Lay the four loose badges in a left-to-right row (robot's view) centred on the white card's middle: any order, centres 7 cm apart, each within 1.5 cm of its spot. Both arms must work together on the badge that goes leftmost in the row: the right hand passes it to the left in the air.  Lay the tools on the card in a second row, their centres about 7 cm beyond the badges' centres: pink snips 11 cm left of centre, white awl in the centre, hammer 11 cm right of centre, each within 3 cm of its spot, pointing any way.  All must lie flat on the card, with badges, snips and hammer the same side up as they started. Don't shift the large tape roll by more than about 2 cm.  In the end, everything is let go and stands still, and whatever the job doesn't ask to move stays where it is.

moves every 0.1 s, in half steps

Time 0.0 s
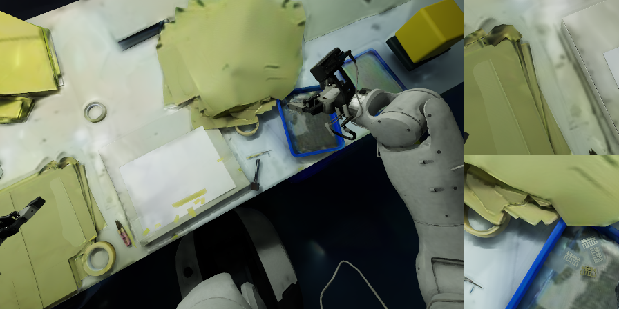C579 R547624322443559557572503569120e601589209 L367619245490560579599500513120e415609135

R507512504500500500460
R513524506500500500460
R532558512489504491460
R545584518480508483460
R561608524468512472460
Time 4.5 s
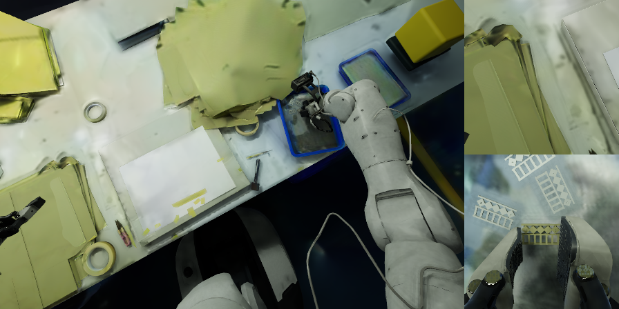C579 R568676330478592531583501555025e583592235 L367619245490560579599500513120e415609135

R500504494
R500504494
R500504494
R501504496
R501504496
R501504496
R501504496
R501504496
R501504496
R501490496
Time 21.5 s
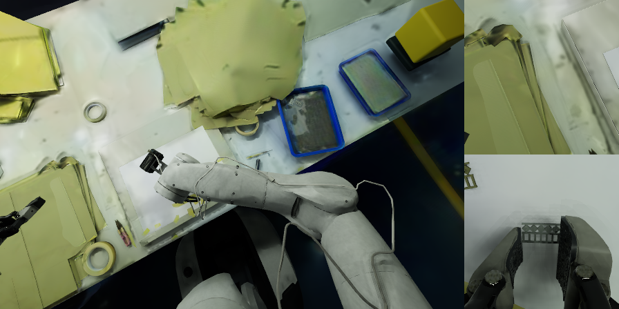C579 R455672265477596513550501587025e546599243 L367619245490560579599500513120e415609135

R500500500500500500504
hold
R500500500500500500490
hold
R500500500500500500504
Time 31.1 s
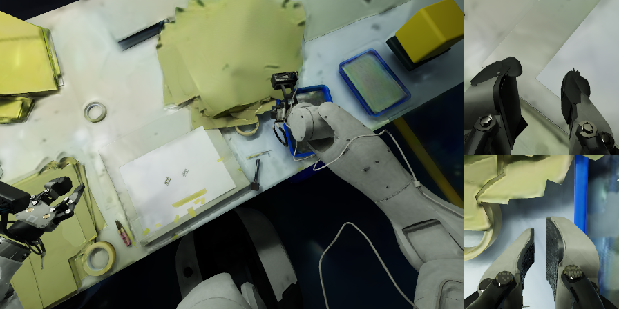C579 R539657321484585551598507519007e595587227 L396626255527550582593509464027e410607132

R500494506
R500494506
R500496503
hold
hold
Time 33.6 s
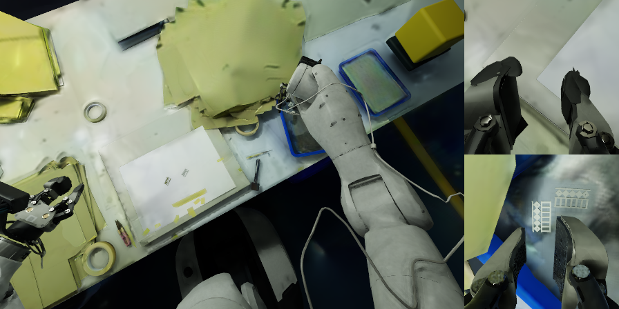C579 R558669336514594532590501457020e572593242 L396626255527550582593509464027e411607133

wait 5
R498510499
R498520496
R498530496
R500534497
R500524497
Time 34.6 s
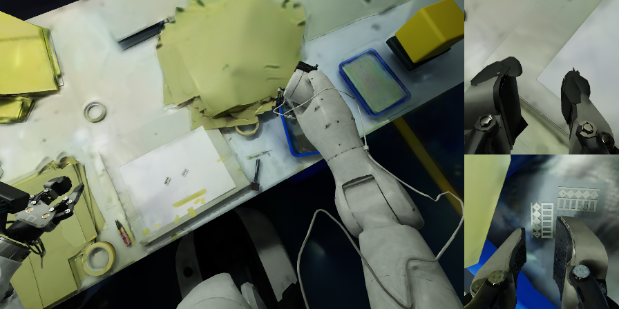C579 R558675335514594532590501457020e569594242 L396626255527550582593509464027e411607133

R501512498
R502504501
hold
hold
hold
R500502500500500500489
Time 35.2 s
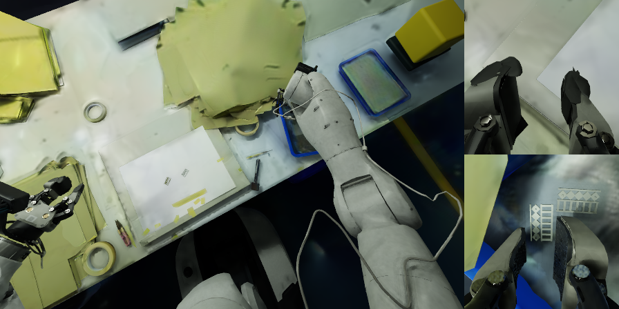C579 R558676335514594532590501457020e569595242 L396626255527550582593509464027e411607133

R500502500500500500489
R498502499500500500493
R498502499500500500495
R498502499500500500495
R498502499500500500495
R498502499500500500504
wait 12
R500488494 L514506505502506501500
R501474490 L527510508503512503500
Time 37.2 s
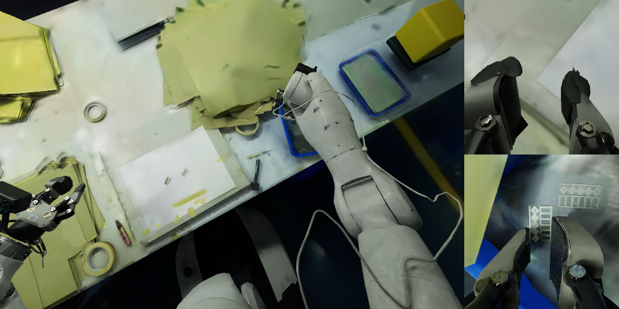C579 R557675334514594531590501457014e571594240 L397627255528550582592510462027e410607134

R502438483508480499500 L554516518506524502500e462486498
R497412473516462500500 L571520522509534505500e447480506
R467416455521444500500 L576530519506538508500
R434428442524436500500 L579528522506538505500
R405458433524432500500e558492434 L580526525506538505500e457486540
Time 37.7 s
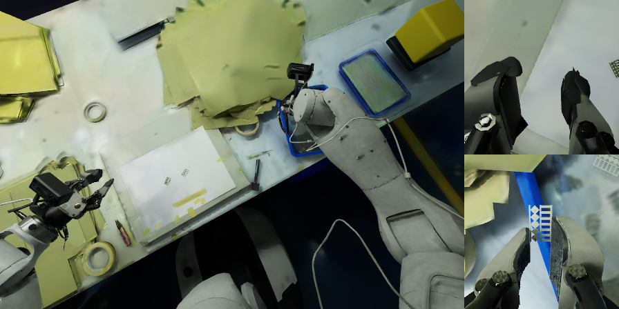C579 R547658325495588548600506498014e590591228 L414632261550546574576518438027e403605139

R397476436526432501500e539498446 L580524527509538505500e449480543
R392490435524432503500 L575528523508538507500
R395490437524434503500 L579528522508538507500
R392492438523434501500 L578524523508538507500e466478566
R389492435524432500500 L580524525506538505500e461470575
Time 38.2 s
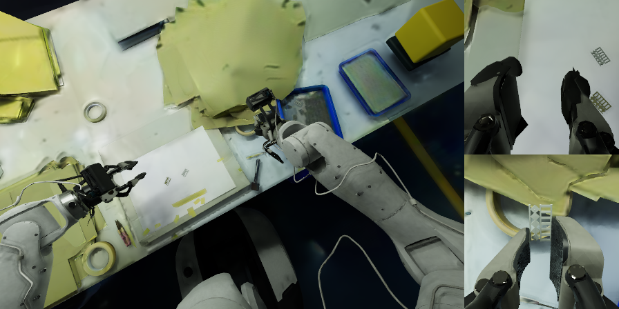C579 R518654309461575553582502557014e596590220 L434638267569544557550527418027e395601153

R391490436526434501500 L572528524508538509500
R391490436524434503500 L575528523509538508500
R388488439524434503500 L571522522506534505500
R388486442524434503500 L564520521506530505500e493464584
R388486442524434503500 L545514515505518504500e488468559
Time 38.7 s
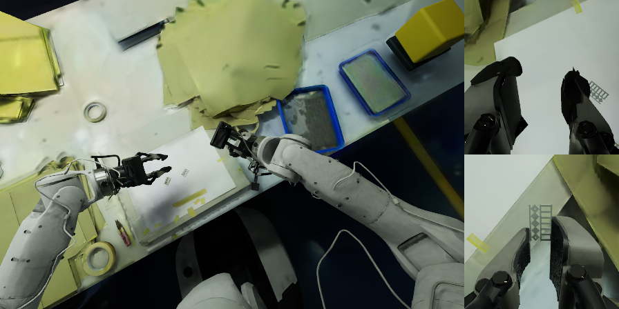C579 R489652291432565534534487593014e593591223 L451644272581544538524535409027e392595172

R389486445526434504500 L523514507502510504500
R395486447526438504500e449530527 L511508502
R402488451523442504500e445528529 L506502500
R418488463519454503500 Le485484508
R433488473514462502500 Le484480510
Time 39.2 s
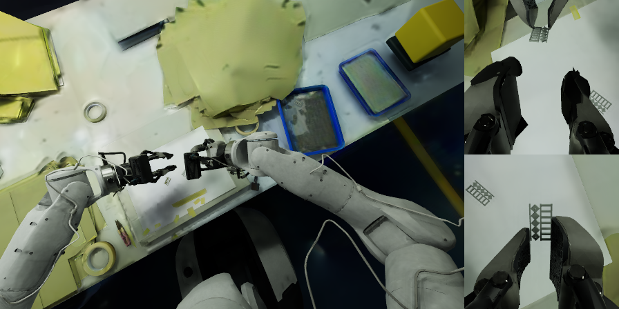C579 R466651277419559507486470594014e582597230 L454645273582544536522535409027e391592176

R456490483510478501500 L497504497
R471492493506490500500
R489496498
R496498502 Le492490506
R502500504 Le492490506
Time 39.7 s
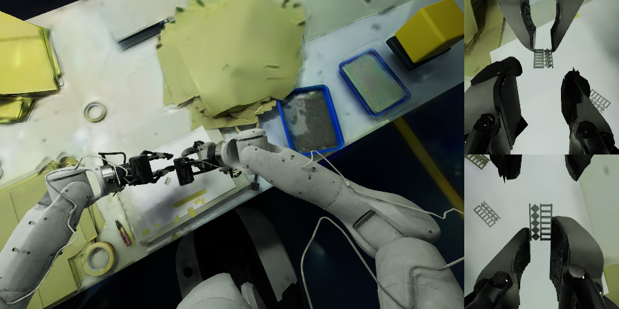C579 R461650275419558502479467592014e578598232 L454645272582545536521535409027e389590176

R502498504 L497502500
R500498503
R500498503
hold
hold
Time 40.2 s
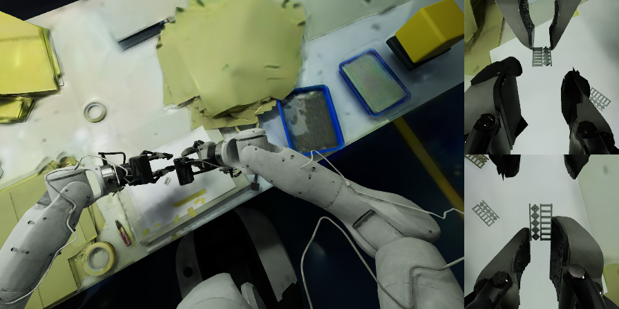C579 R461650276419559502478467592014e578598232 L453645272582545536521535409027e389590177

hold
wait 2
L506506502
L510510506
L522514508
L526516512
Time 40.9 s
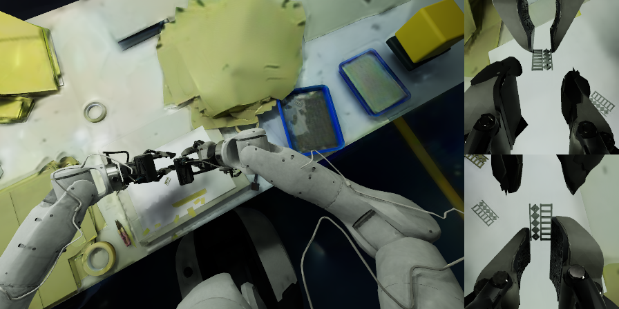C579 R461650276419559502478466592014e578598232 L455647274581545536521535409027e390590178

L523514510e507492522
L516510506e501488520
L504506501
hold
hold
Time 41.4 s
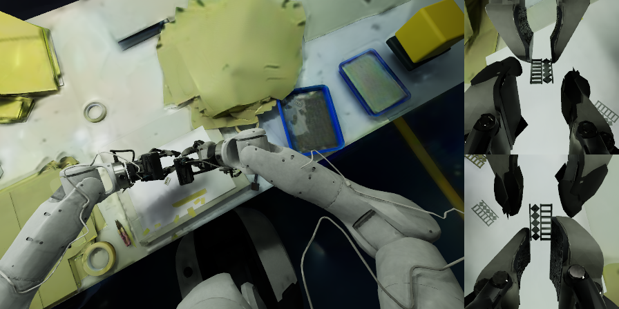C579 R461650276419559502478466592014e578598232 L458649275581545536521535409027e391589181

hold
hold
L503500500500500500482
L503500500500500500482
L501500498500500500489
L501500498500500500495
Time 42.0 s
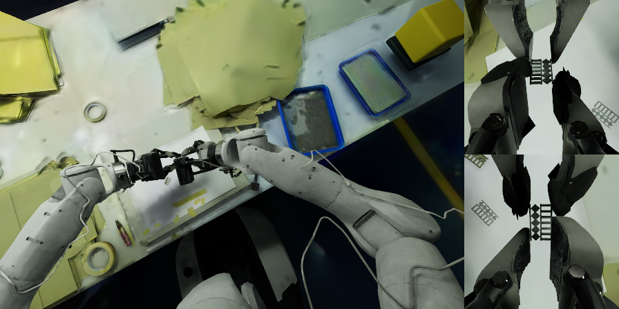C579 R461650276419559502478466592014e578598232 L458649275581546536521535409014e391589181

L501500498500500500495
L501500498500500500495
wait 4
R500500500500502500514
R500500500500502500511
R500498500499500502507
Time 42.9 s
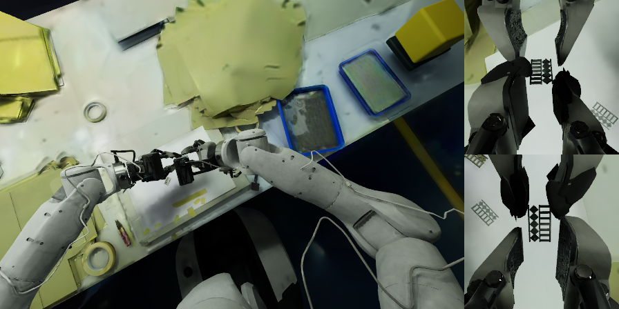C579 R461650276419559503479466592024e578598232 L458649275581545536521535409014e391589181

hold
hold
hold
R513498506 L488494495
R524498513 L477490490
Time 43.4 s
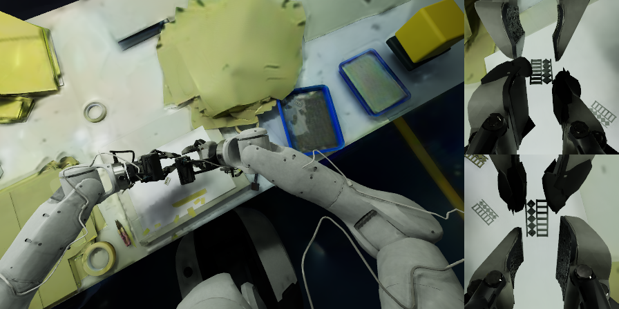C579 R462649276419558502479467592024e580597232 L457648274582545536521535409014e390588179

R554498526494514495500 L447494469490494502490
R577498533486528488500 L426502451482488505490
R598496540477542480500 L405516433474482509504
R603496540470550479500 L398524422468480509500e440466429
R603494540470552479500 L400540420467478511490e448462438
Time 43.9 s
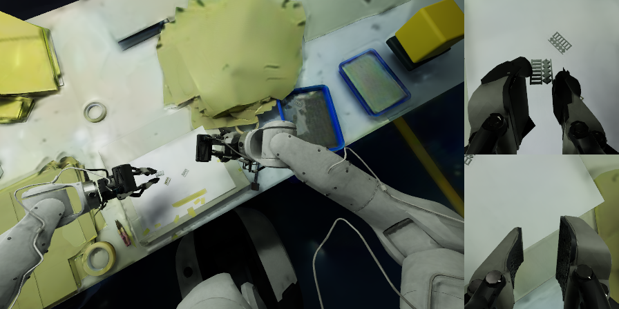C579 R483648286430570516508486599024e589591229 L437651260574557536532517407014e379585167

R599498539472550478500 L404554424468480512490
R580496530476540482500 L435564443474484509504
R564496524482532487500 L456572462476486509500
R542498516489522491500 L480562480485490505490
R528500511492514493500 L492552491493496502490e504500520
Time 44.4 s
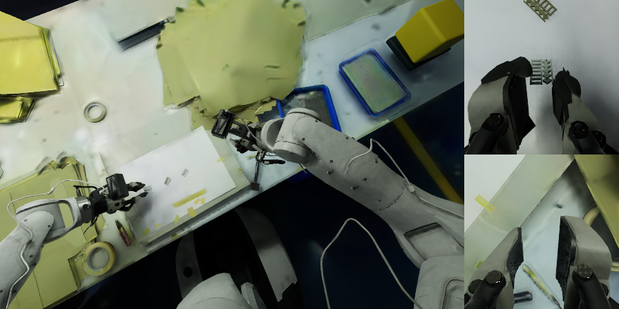C579 R499648292446581521537500593024e594586229 L424666249566568533543501410014e376583161

R510500504497506497500 L498530499497498500504e500492521
R505500504 L494514500
L497504503502500501490
hold
L500502500500500500504
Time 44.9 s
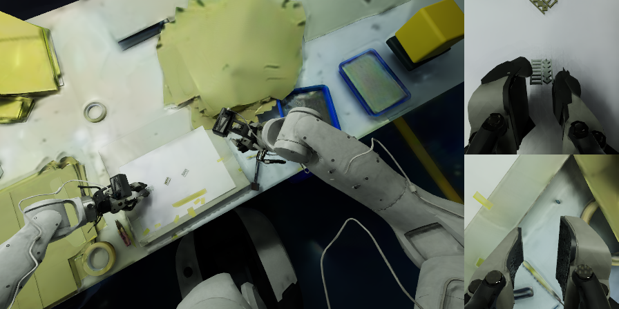C579 R500648293447582522538500592024e594586229 L424669249566568532543501410014e376582163

hold
L498502499499500502523
L500500500500500500522
L500498500500500500516
hold
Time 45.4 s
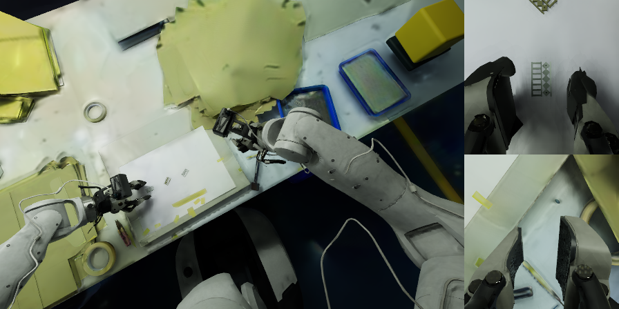C579 R500648293447582522538500592024e594586229 L424669249566568532543501410035e376582163

hold
hold
hold
L500488500
L500476500
L492458491496486502500
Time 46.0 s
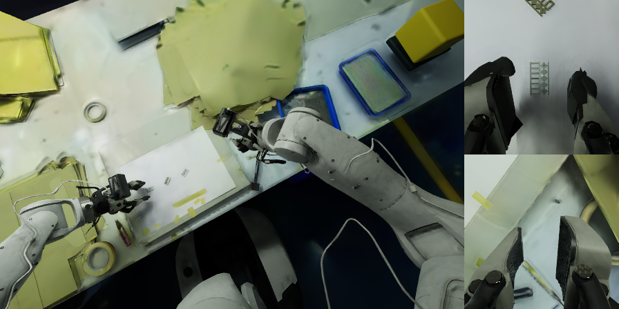C579 R500648293447582522538500592024e594586229 L424667249566568532544500410036e376581163

L486450477493472502500
L480460456489456504500
L478476446482444505500e472454417
L479488436479440503500
L480492435480440504500
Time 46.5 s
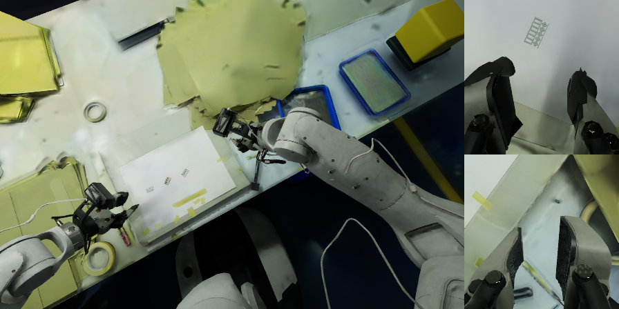C579 R500648293447582522538500592024e594586229 L417658239542577549581493442036e368571144

L477500432480438504500
L479498436480438504500
L479500436479440503500
L479500439480440504500
L476502439480438504500
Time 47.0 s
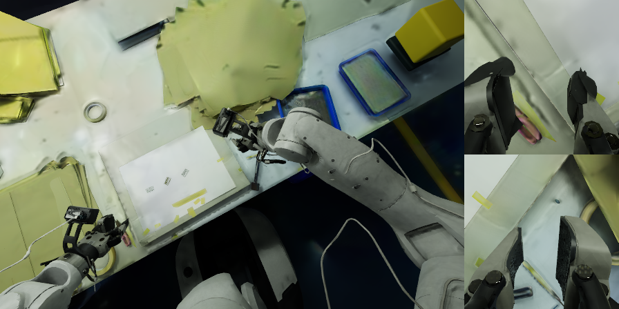C579 R500648293447582522538500592024e594586229 L409658223508587549600491499036e368566133

L479504439480438504500
L478508441480440504500
L481512443482440503500e520536480
L486526456485446502500e547572461
L492540464486450501500
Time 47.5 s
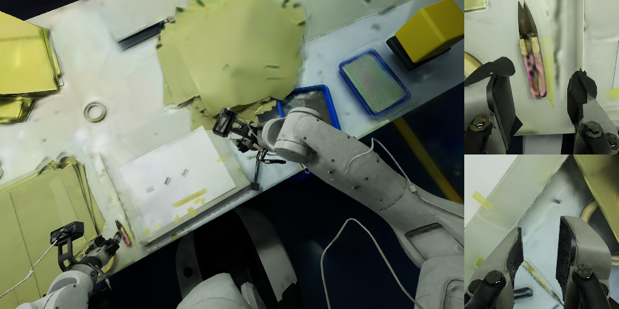C579 R500648293447582522538500592024e594586229 L404662212483593533588500547036e374574128

L497538473491470498500
L494534476494480498500e571558456
L495520488497492500500e538528478
L502508494
hold
